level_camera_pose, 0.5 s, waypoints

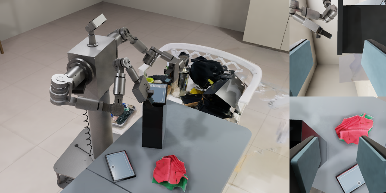R 33 1007 1398, 47 87 -12, -18 -4 -98, 40. L 153 1063 1786, -48 -1 -88, -1 100 -1, 54. Camera 1406, 0 56 83, 100 0 0
R508752600547587488482496402040 L538766697452499412499600499054

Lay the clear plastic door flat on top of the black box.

done
